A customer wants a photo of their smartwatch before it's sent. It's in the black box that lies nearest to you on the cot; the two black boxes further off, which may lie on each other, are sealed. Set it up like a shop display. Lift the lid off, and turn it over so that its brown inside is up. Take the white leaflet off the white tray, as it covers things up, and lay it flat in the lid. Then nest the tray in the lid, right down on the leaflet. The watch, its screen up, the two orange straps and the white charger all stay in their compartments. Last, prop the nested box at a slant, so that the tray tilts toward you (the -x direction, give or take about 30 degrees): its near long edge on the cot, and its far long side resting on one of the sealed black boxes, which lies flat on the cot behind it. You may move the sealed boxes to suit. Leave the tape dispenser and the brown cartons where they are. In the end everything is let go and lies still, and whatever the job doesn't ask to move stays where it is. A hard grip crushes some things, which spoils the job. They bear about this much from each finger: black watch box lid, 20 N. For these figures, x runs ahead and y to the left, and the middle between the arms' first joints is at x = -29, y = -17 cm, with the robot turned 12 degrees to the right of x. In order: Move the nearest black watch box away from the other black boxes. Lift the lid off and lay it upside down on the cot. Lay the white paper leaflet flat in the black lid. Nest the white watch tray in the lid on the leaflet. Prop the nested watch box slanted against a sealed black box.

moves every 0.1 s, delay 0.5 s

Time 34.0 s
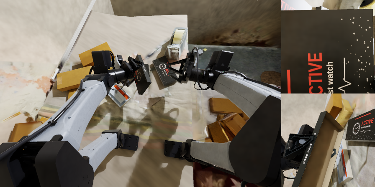C568 R523599318410515540524595518098 L490605324570550551544414524091

R504496499486507511500 L524496492492510484500
R503496499489508509500 L525497494493510485500
R504498500489508508500 L520502492491509488500
R500498502492506505500 L515504492490508491500
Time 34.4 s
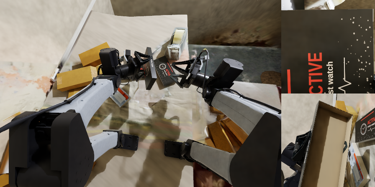C568 R526596315413508550510600501098 L502600327585528544525404513091

R497498504496504503500 L512503493491507493500
R495497505498503501500 L511503494493506494500
R493498504 L511503494495505495500
R492498504499501500500 L511503494495505495500
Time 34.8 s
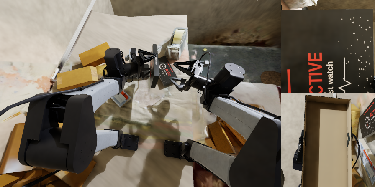C568 R526596313415506553499599487098 L508597328592514537511401510091

R492499504 L511504494495505496500
R495499503 L509505495495505497500
R498499503 L507505495495504498500
R499498503 L505503495497504499500
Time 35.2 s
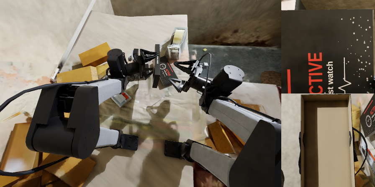C568 R525595313417506555494598481098 L510596328594509534505401513091

R499497503 L505502495498503499500
R499497503 L505502495498503499500
R500497502503501499500 L505502495498503499500
R500498502 L504503496498503499500
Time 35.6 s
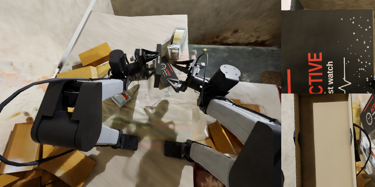C568 R523596313417506555493598479098 L512596328595507532502401515091

L502503497
L501502498
hold
hold
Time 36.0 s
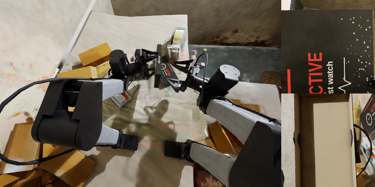C568 R523595314417506555494598480098 L513596327595506531501401516091

hold
hold
R491500501499498500500
R483500501
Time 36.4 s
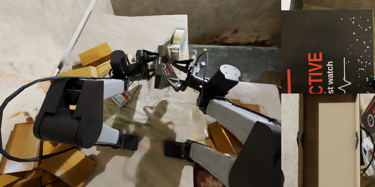C568 R523595314417506556494598481098 L513597326596506529501402517091

R486500501
R489500503499499500500
R490499504
R488499504
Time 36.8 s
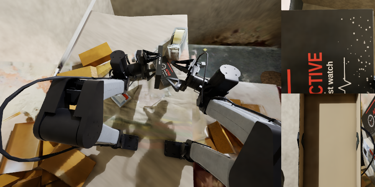C568 R523595314417505555494598481098 L513597326596506529501402517091

R493499504
R495500504500501499500
R494500504
R493500503
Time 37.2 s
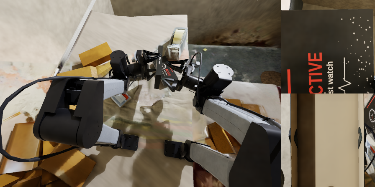C568 R517595314415506553495598480098 L513597326596506529501402517091

R493500504
R493500504
R495500503
R498500503
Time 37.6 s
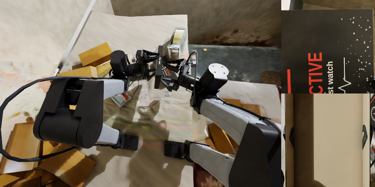C568 R514595314415506552495598480098 L513597326596506529501402517091

R500500503
R501500502
hold
hold
